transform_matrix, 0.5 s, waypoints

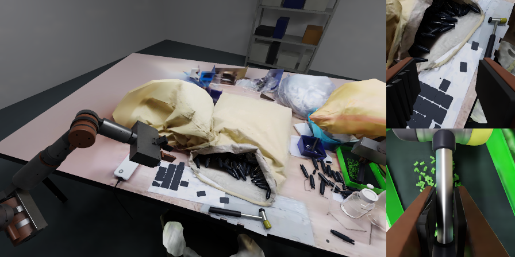R 684 -819 70, 29 -25 -92, -65 -76 0, 12. L 582 69 244, 15 -73 -66, -98 -20 0, 41. Base. Camera 152 -2 751, 74 -2 -67, -1 -100 1
right matrix: 0.704 -0.648 0.290 0.684 -0.599 -0.762 -0.247 -0.819 0.381 0.000 -0.924 0.070; gripper: 0.012
left matrix: 0.134 -0.980 0.147 0.582 -0.651 -0.199 -0.732 0.069 0.747 0.003 -0.665 0.244; gripper: 0.041
base: 0.000 0.000 0.000

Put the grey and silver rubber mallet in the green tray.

right matrix: 0.704 -0.648 0.293 0.705 -0.598 -0.762 -0.249 -0.831 0.384 0.000 -0.923 0.061; gripper: 0.000
left matrix: 0.135 -0.980 0.148 0.582 -0.650 -0.200 -0.733 0.069 0.748 0.003 -0.664 0.244; gripper: 0.040
